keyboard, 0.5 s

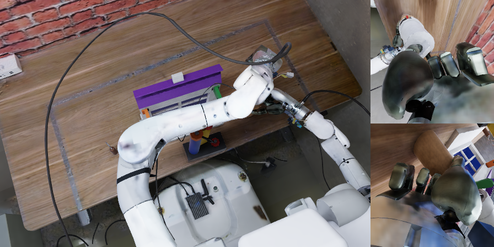R 268 1275 483, -98 17 -11, 11 0 -99, 68, tips 37 -123 244, 36 -209 245, 32 -140 150, 53 -143 142, 67 -149 120. L 259 1042 489, 0 100 1, 31 -1 95, 9, tips -3 155 233, -4 176 232, 4 149 142, 22 153 132, 41 163 118. Camera 1357, 0 95 30, 100 0 0

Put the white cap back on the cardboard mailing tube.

R> x44 L> d1 f14 x9
